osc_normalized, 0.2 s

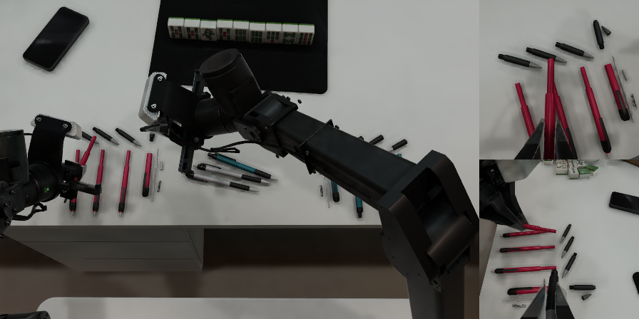R 346 136 132, 11 84 -54, 99 -11 4, 9. L 292 281 69, 52 -24 -82, -28 -95 10, 10. Camera 0 1 850, 37 0 -93, 0 -100 0

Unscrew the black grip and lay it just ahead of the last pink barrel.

[0.015, 0.108, -0.040, 0.016, -0.001, -0.059, 1.00, -0.009, 0.133, -0.041, 0.073, -0.011, 0.209, 1.00]
